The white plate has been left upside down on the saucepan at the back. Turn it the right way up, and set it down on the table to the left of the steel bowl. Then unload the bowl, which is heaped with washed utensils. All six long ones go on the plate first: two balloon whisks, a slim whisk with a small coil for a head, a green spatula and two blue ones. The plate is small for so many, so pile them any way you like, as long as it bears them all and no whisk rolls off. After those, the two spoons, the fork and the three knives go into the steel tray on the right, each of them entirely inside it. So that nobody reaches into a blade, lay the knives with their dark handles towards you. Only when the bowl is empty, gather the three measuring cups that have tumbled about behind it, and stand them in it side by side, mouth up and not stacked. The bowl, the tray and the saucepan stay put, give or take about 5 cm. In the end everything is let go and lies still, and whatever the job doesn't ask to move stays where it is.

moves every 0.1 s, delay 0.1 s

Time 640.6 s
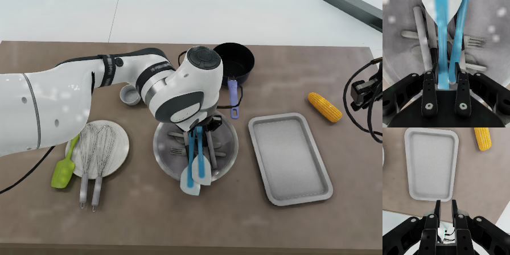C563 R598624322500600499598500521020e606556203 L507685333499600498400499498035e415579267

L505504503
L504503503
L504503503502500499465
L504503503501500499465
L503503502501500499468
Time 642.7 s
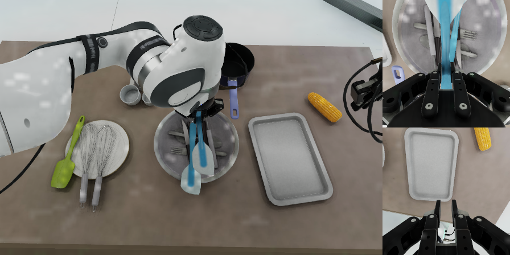C563 R598624322500600499598500521020e606556203 L505662336500600503401500488019e414572259

L466488479496458499490
L462494477496454499490
L461494479497452499490
L461493479499452499490
L462492480499452499490
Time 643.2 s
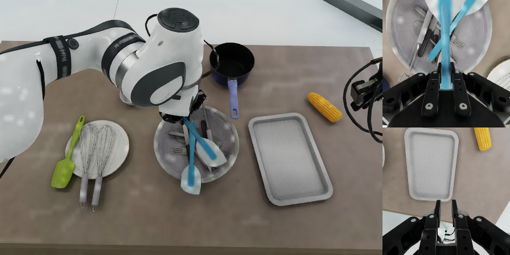C563 R598624322500600499598500521020e606556203 L493661333500600500424500435019e411566249

L463492479500452499490
L463493479500451499490
L463493479500451499490
L464494480500451499490
L464495480500451498490
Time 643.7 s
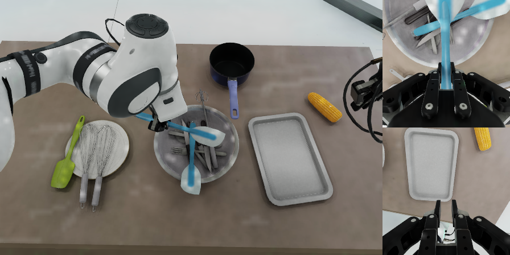C563 R598624322500600499598500521020e606556203 L480661329499600500477500403019e409562238

L465495480500451498490
L464496480500451498490
L464496480500451498490
L465497481500452498490
L466497481500452498490
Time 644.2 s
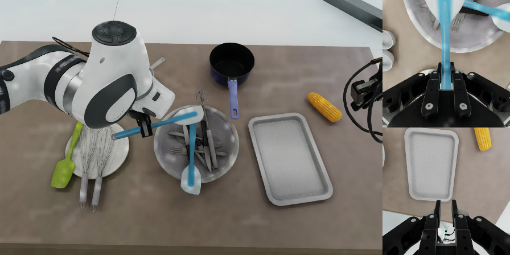C563 R598624322500600499598500521020e606556203 L467662326499600500540500408019e408559228

L467498481501451498490
L467498481501451498490
L469500481501451498490
L470502482501451498490
L471508483501455498490e504500471
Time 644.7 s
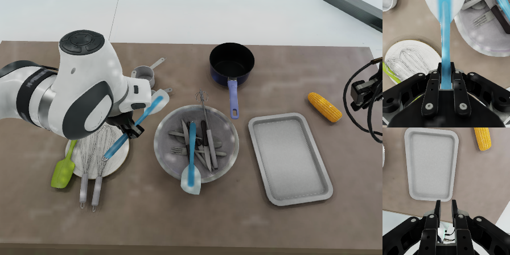C563 R598624322500600499598500521020e606556203 L454664322499600500587501450019e409559219

L472513483501459498490e504501475
L472530483500464498490
L472544482500466498490
L481535484500477498490
L490520488500487498490
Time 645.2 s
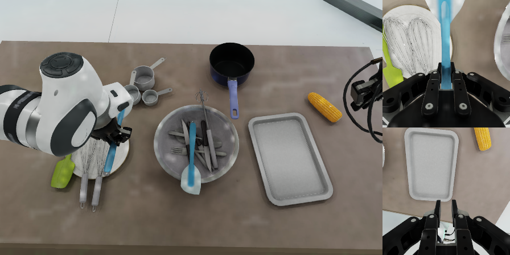C563 R598624322500600499598500521020e606556203 L442676319498600501600502494018e409559216

L500505493499494497490
L505497496500497497490
L506495497500498497490
L505495497500498497490
L503495497
